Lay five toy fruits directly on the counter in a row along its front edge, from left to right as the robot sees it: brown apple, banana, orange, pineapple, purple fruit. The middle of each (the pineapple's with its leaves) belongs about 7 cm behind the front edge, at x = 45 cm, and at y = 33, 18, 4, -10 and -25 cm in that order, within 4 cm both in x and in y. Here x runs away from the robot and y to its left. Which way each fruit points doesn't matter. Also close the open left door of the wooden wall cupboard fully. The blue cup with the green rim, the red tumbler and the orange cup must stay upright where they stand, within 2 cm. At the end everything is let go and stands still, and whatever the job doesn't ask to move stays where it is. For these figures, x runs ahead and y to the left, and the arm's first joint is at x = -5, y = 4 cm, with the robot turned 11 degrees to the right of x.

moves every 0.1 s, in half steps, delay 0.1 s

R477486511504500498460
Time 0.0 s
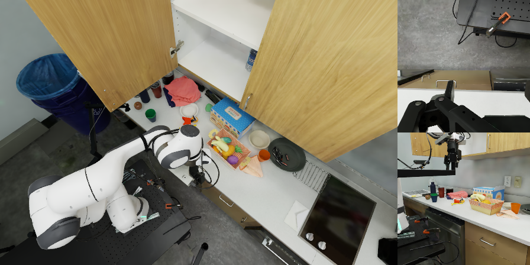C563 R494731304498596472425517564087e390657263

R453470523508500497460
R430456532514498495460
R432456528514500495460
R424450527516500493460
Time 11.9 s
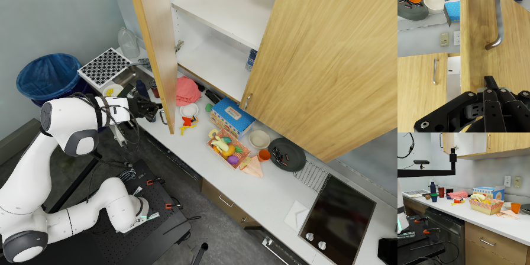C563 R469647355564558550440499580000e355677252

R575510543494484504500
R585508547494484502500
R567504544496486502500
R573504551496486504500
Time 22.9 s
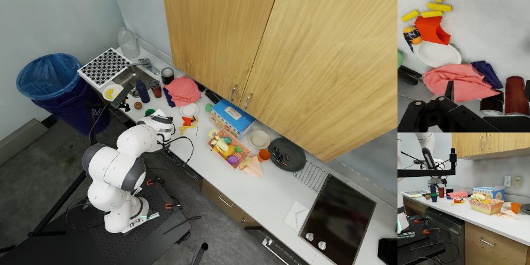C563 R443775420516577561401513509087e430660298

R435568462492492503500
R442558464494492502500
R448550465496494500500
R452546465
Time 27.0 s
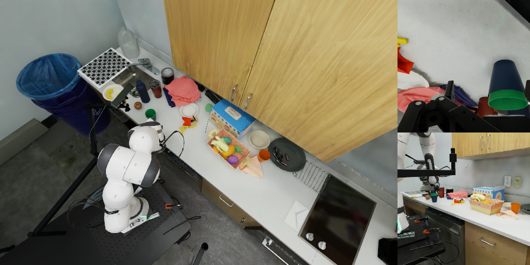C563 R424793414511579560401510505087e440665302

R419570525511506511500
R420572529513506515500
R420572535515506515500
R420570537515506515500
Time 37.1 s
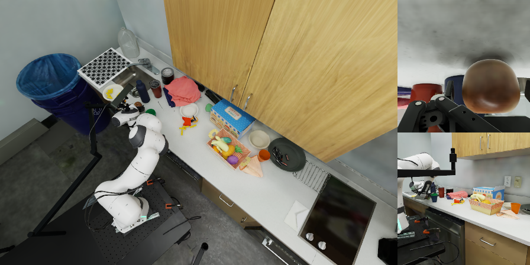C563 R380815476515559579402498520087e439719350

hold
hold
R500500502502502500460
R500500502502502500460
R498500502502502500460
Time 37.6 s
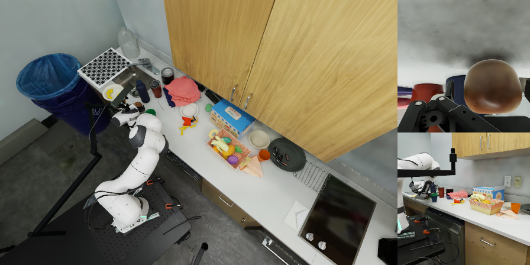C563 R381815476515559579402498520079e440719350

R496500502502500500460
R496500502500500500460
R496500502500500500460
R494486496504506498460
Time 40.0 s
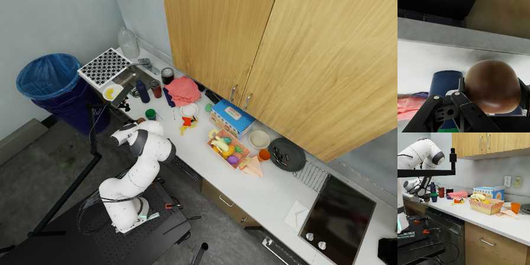C563 R395813435522563575406494533061e452695332

R532468462
R536464466500502506490
R542460469502504504490
R550458473502508504490
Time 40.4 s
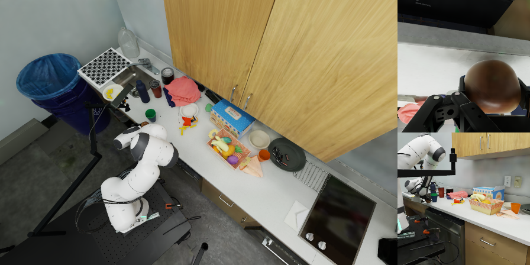C563 R404813427524565573407494536061e455691325

R554458475502512502490
R557458482500514502490
R555458486500516500490
R552462495500518498490
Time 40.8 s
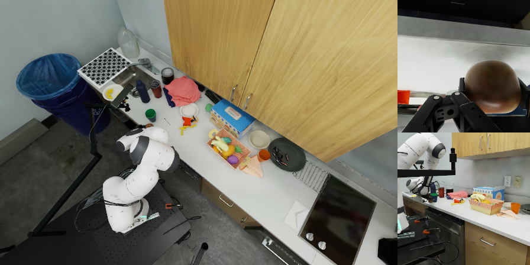C563 R414811422529565571410494543061e457687320

R550464501502520498490
R547468507502522496490
R545474509504522496490
R541482513504520496490
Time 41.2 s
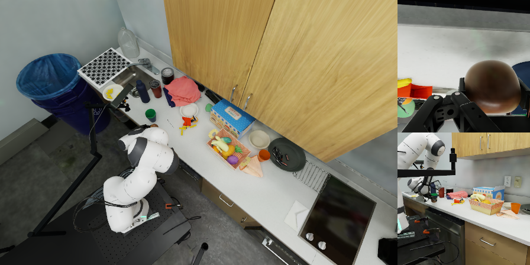C563 R423809420538564567415496552061e456684317

R537490516504518496490
R529502516504516496490
R519510519502512498490
R506514524502510500490
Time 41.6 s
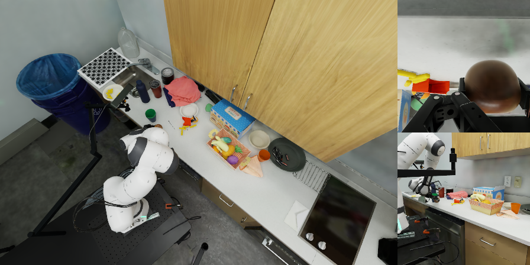C563 R431810419547561564420498560061e456684318

R496514526502506500490
R492516531
R488518531502502502490
R486520533
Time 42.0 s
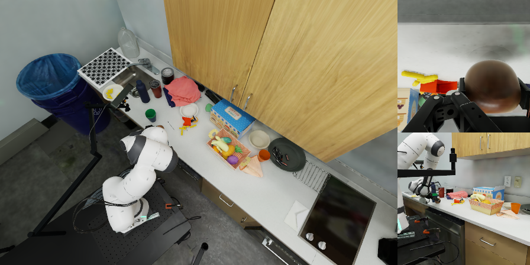C563 R433811419551559563422499563061e455685320

R484522533
R482524535
R482520535
R480516535502498506490
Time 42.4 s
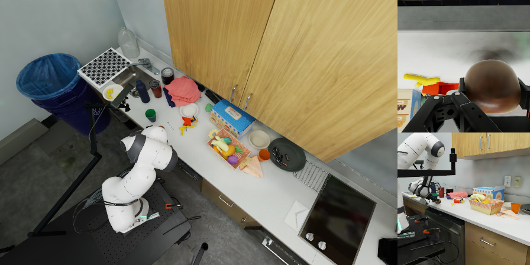C563 R434813418552558562423500564061e455686321

R480510535502498506490
R478508533502498506490
R478508533502498506490
R480508533502496504490
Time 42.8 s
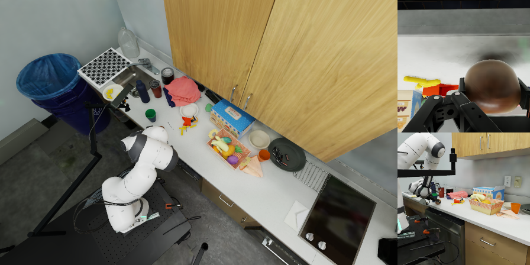C563 R434814419552558562423500564061e455687322

R482508529
R485510519
R493508508
R498504502
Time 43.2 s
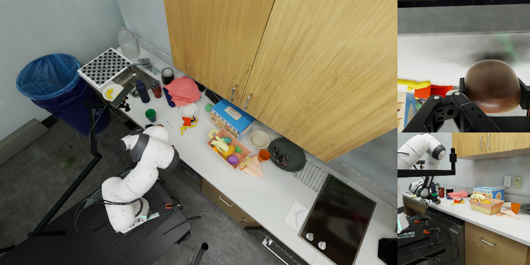C563 R432815423550558564423497563061e456689323

R498504498
R498504494
R498502494
R498502494
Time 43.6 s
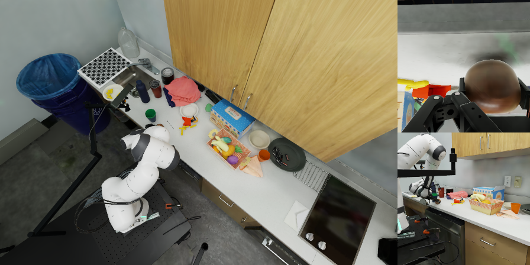C563 R432815423551558564422498563061e457690324

R498502494
R498502494
R498502494
R498502494
R498502494
R498504494498500502527
R498506494498500502527
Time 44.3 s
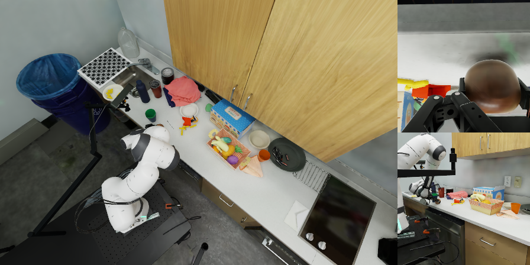C563 R432815423550558564422498563061e457690324

R498504494498500502527
R500500494498502502522
R501478490500502502509
R501458484500500502500
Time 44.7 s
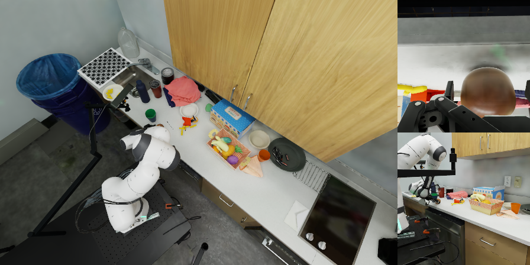C563 R430817422549560564422497562088e458691324

R505442478497498508500
R512432471495496510500
R530424464493494512500
R543420457493492514500
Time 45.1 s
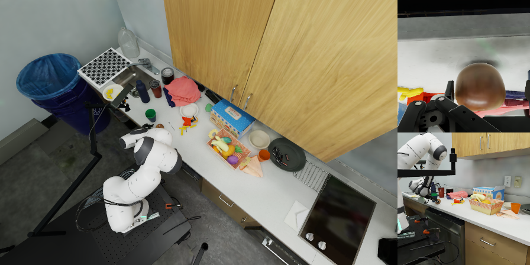C563 R427814421543564563421493561087e460690320

R561420450491492515500
R575424443489492517500
R586432440489494515500
R592438438489498513500
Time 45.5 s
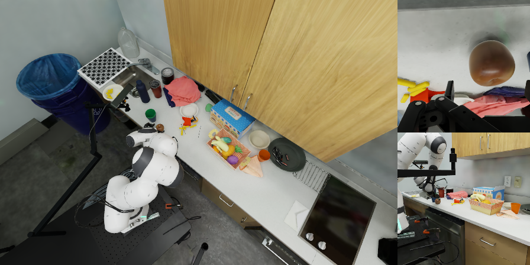C563 R432804416526573563418482555087e463682303

R583450445491500509500
R581454449490502507500
R583456451490504505500
R589454454490506505500
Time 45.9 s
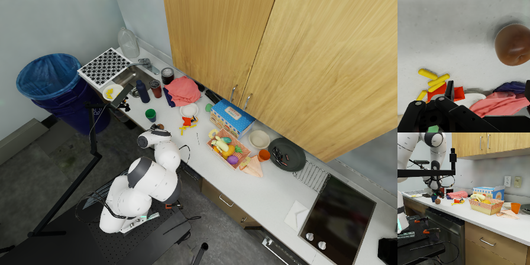C563 R443798409516578561419475553087e462676289

R576460467494506498500
R580460469494508496500
R584462467494512496500
R596458462492512499500
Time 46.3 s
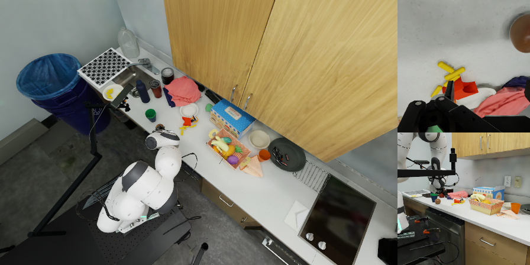C563 R452793403511580559421471554087e459672283

R588464466492512497500
R594460464492514495500
R596456464494518492500
R602450461493522490500e392440529
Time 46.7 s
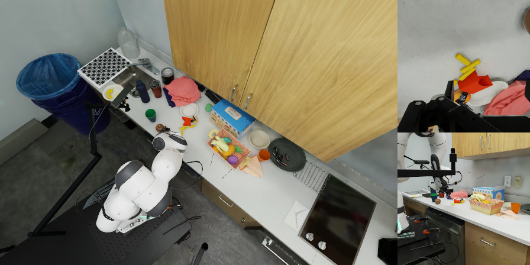C563 R462790399509581558425468557087e453668282

R608444459495528488500
R608440457495532488500
R592446460495528488500e378448540
R588444458495534486500
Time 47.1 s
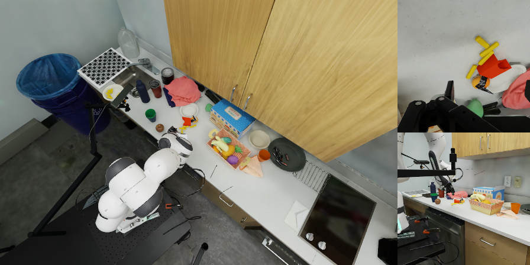C563 R475785394514581556432467565087e446664283

R585440457495540484500
R582434461495548482500
R578430459495554482500
R571430455497558484500
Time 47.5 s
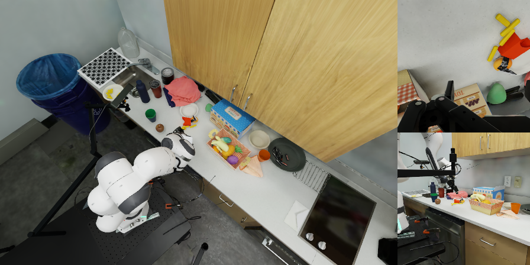C563 R486780389524581553443468576087e436660286

R569432452497560484500
R569436446495560484500
R567436444495560486500
R561436444497558492500
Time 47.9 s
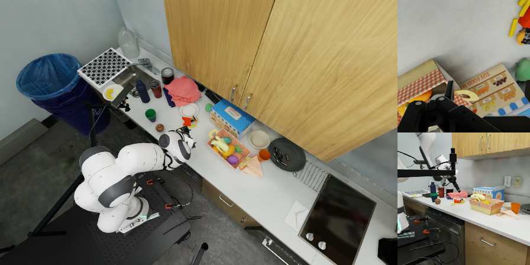C563 R496776384538582544467468589087e423656290

R559434446500556496500
R561436448504554502500
R561440452504552508500
R563446458507550514500
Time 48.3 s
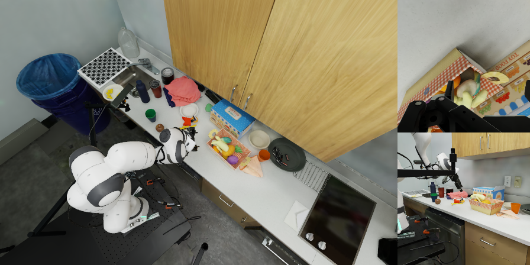C563 R504773377545584531493469595087e416655290

R564448468507548518500
R571452481507544522500
R576458495508542526500
R583468509508540530500
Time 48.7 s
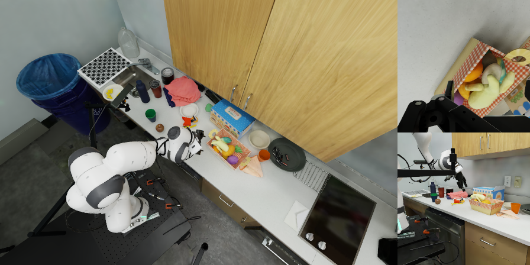C563 R512772370542588523516468593087e416655289

R587480521508540534500
R590490528508536536500
R584492535506532534500
R576492533506526528500
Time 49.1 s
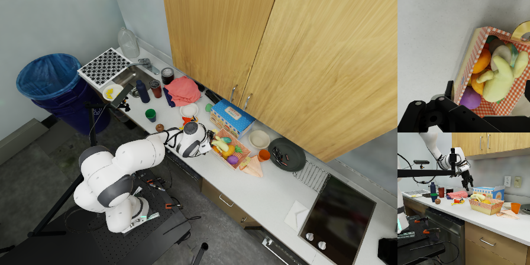C563 R522772367531594516540472587087e423656290

R556484531505518518500
R548480527505516514500
R539474522505516512500
R535468520503516512500
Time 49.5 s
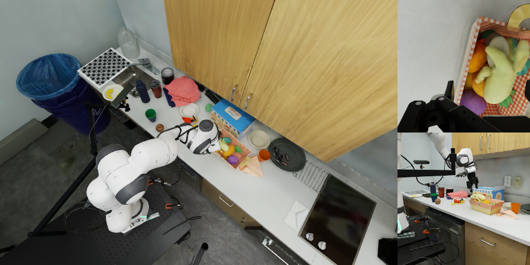C563 R531776369519597514552478583087e436661293

R533466518503516510500
R533468518503516510500
R531470520505516510500
R531470518504514508500
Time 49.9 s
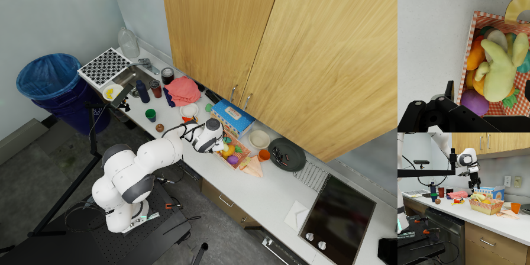C563 R535776369514598512556482580087e440663294

R529470518503514508500
R523466519502512506500
R517464519504510502500
R513462519504508500500
